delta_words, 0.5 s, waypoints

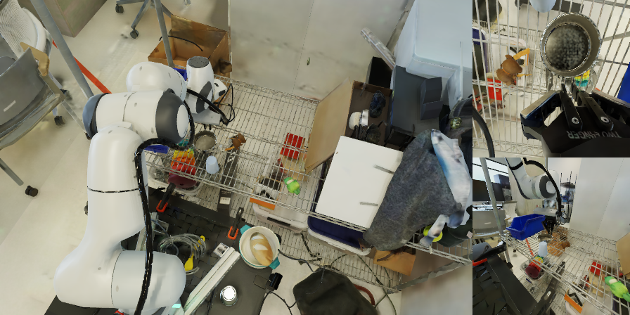R -110 1090 789, 2 100 -2, -99 2 16, 18. Camera 1096, 0 86 51, 100 0 0

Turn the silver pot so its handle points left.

R left 47 up 1 near 1 ccw 38 tipleft 2 close 18
